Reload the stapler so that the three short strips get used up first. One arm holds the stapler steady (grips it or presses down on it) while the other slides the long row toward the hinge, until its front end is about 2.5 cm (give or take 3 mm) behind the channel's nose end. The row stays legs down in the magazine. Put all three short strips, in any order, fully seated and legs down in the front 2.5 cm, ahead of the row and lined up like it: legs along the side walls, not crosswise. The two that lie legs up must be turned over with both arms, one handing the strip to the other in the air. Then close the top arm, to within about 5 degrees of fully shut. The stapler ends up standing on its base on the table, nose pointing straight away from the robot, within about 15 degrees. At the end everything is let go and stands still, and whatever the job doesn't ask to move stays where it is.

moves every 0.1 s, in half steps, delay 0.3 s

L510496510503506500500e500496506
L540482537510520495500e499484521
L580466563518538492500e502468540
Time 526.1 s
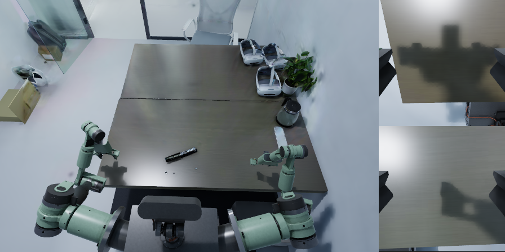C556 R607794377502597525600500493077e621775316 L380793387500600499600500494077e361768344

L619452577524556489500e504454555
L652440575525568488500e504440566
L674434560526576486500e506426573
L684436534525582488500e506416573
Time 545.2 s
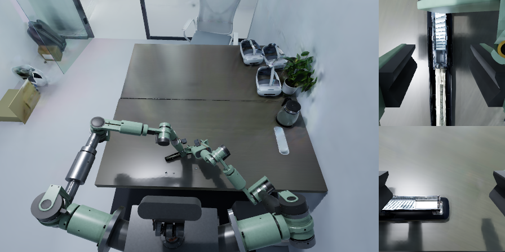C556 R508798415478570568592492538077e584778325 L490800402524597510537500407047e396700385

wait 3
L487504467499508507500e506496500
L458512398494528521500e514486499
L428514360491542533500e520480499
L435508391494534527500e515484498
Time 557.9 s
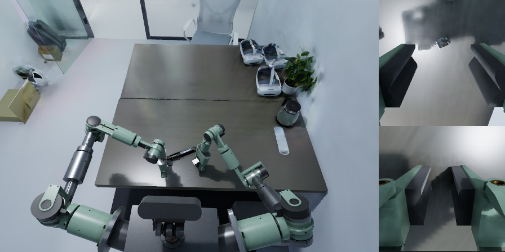C556 R515813380489599494449500586017e574766341 L463807371500600500505500400047e391699385

R476490464e488500495
R497498494
hold
hold
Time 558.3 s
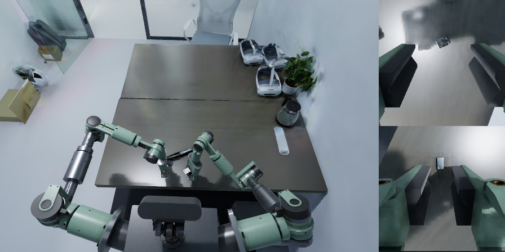C556 R502809363489599493448500585017e569767340 L463807371500600500505500400047e391699385

hold
R500502500
R501506501
R501506501
R501504501
R501504501
R501506501500498500500
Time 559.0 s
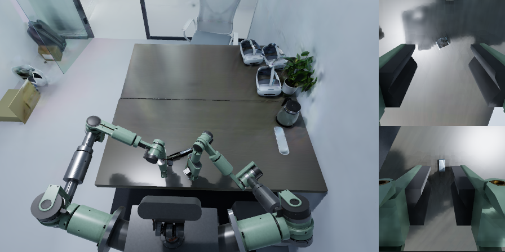C556 R503809364489599493448500585017e569767340 L463806371500600500505500400047e391699385

R501506501
R501504501
R501504501e512498508
R501506501e513496509
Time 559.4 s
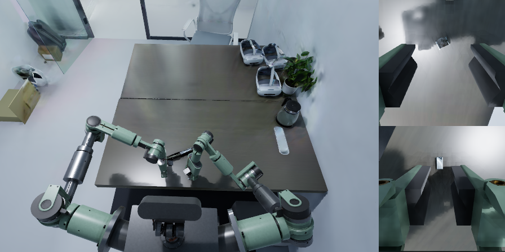C556 R503810364488599493448500585017e569767340 L463806371500600500505500400047e391699385

R503506500
R501504501500498500500
hold
hold
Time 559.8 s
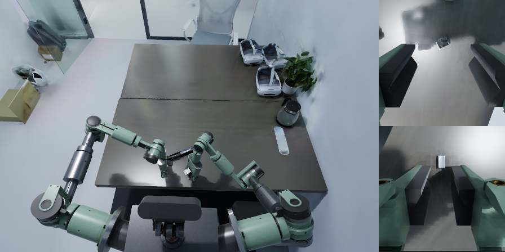C556 R503811364489599493447500585017e571767341 L463806371500600500505500400047e391699385

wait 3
R500504500
R500506500
R500504497
R500504497
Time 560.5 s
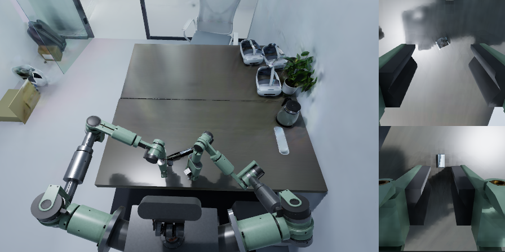C556 R503812364489599493447500585017e571767341 L463806371500600500505500400047e391699385

R500504500
R500504500
hold
R500504500
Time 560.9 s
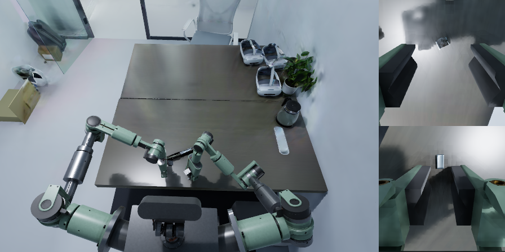C556 R503812364489599493447500585017e572767341 L463806371500600500505500400047e391699385

R500504500
R500504500
R500504500
hold
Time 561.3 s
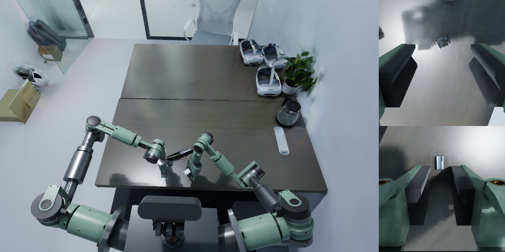C556 R503813364488599493447500585017e572767340 L463806371500600500505500400047e391699385

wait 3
R500502500500500500495
R500502500500500500495
R501502499500500500493
R501502499500500500494
R499500501501500501495
R499500501501500501495
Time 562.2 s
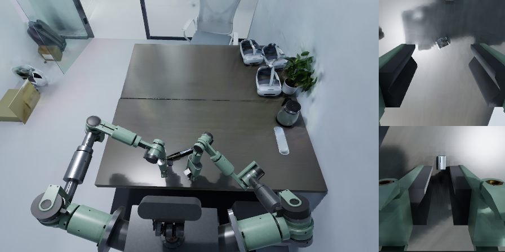C556 R503813364489599493447500585014e572767340 L463806371500600500505500400047e391699385

R500502503500502500495
hold
hold
hold
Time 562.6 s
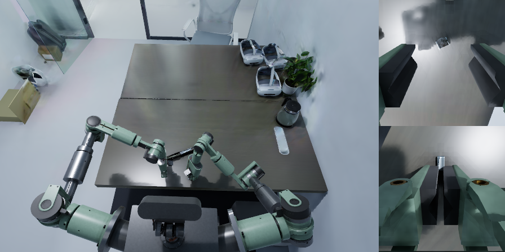C556 R503813364488599493447500585004e572767340 L463806371500600500505500400047e391699385

R500502500500500500506
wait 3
R501488501
R501476501
R500474497
R499478499
R500478500
R500474500
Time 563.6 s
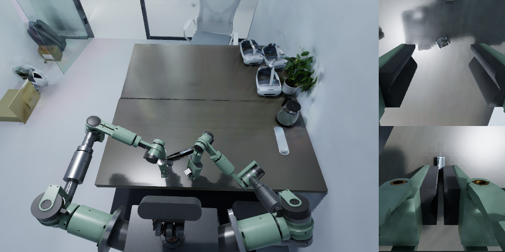C556 R504811364489599493447500585004e572766341 L463806371500600500505500400047e391699385

R499472501
R500476500
R500488500
hold
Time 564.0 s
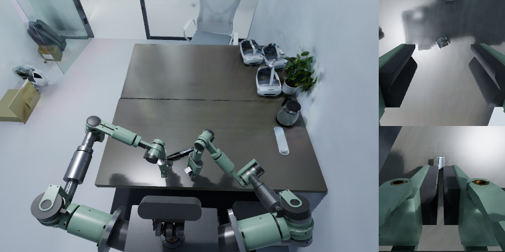C556 R504806364489599493447500585004e571765343 L463806371500600500505500400047e391699385

hold
hold
R500496506500506500500e499498501
R501488523501526499500e497494506
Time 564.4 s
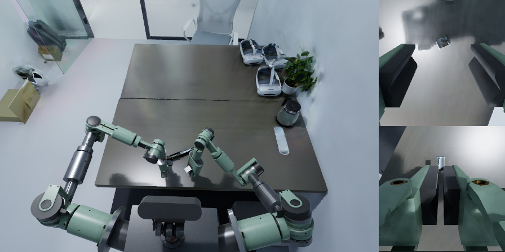C556 R504803364489599493447500585004e570763344 L463806371500600500505500400047e391699385

R502480540503544500500e493488510
R502476548503550500500e492486512
R503478544501546499500e492486512
R503486530501532499500e495490509
R500494511500512500500e500496503
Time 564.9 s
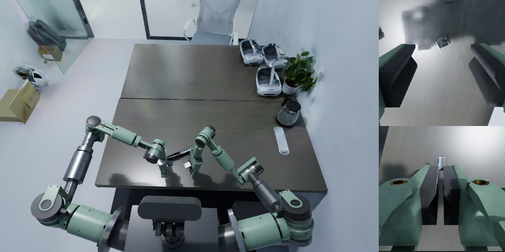C556 R504800370488599497469499595004e569762345 L463806371500600500505500400047e391699385

hold
hold
hold
hold
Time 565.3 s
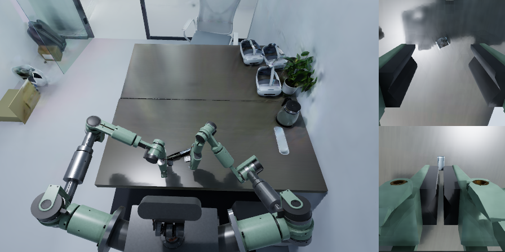C556 R505798375488599500488499599004e568760347 L463806371500600500505500400047e391699385

R499500504500504500500e500500500
R498502514500514500500e497498500
R495502528501528499500e493494505
R495502541501542499500e489490506
R495504550501552499500e485490505
R495506555501558499500e483486506
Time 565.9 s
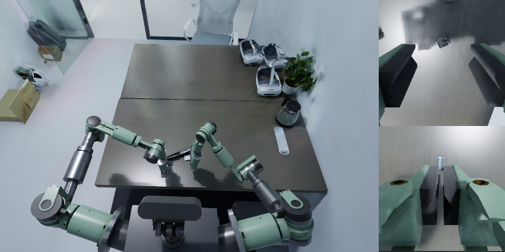C556 R505798378489599501500499600004e567759347 L463806371500600500505500400047e391699385

R498504558501562499500e482484508
R501506561503564497500e479484508
R504508558504564498500e480484506
R505506554504560498500e482484505
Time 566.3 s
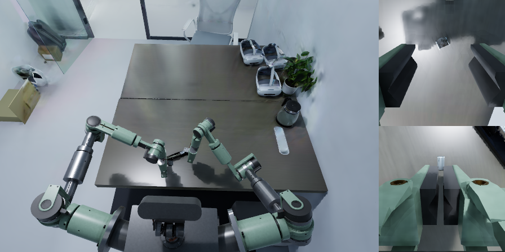C556 R504799388491599506538498593004e564757348 L463806371500600500505500400047e391699385

R508506551504556498500e480484506
R506504544504550498500e483486506
R507504534504540498500e487488505
R505504524503528500500e490492502
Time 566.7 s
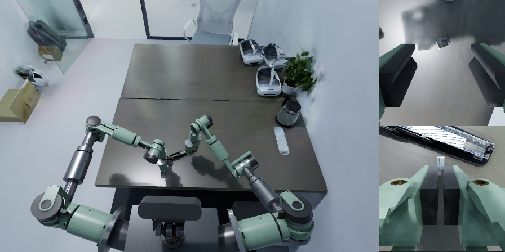C556 R505801400497599512577495564004e560754350 L463806371500600500505500400047e391699385

R503502514501518501500e494496500
R502500504500506500500e497498500
hold
hold
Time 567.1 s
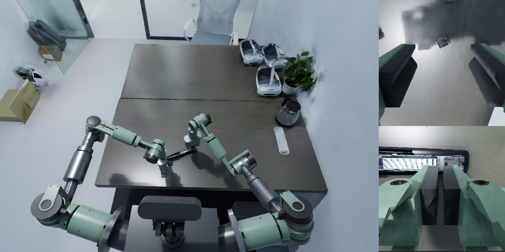C556 R506801407501599515592493539004e557752351 L463806371500600500505500400047e391699385

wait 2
R500502500
R499504499
R499504499
R499504499
R499504499
R499506499
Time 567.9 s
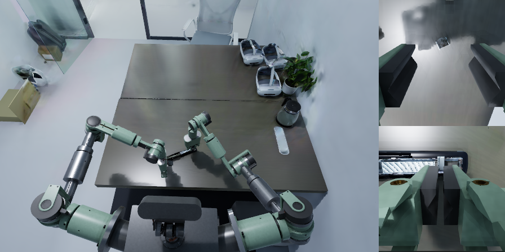C556 R506801407501599515592493539004e557751351 L463806371500600500505500400047e391699385

R500506497
R500504497
R499504499
hold
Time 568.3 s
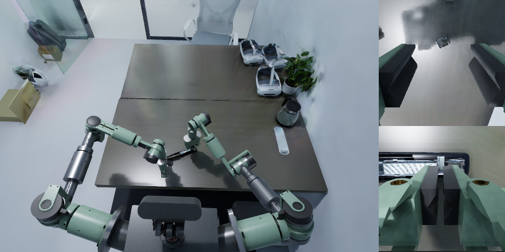C556 R505802407501599515592493539004e557752350 L463806371500600500505500400047e391699385

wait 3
R500504497
R501504499
R501504499
R501504499
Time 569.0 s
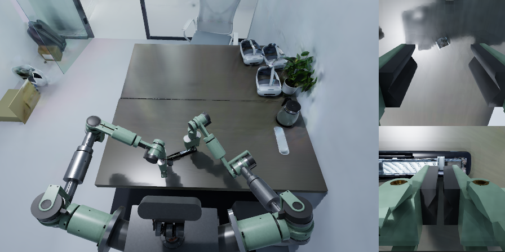C556 R505803407501599515592493539004e557752350 L463806371500600500505500400047e391699385

hold
hold
hold
hold
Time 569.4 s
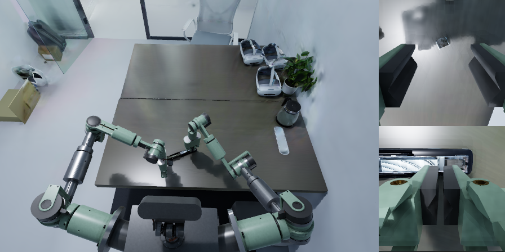C556 R505804407501599515592493539004e557753350 L463806371500600500505500400047e391699385

hold
R500502500
R503502500
R504502501
R504502501
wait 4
R501502501
R501502501501498499500
hold
hold
hold
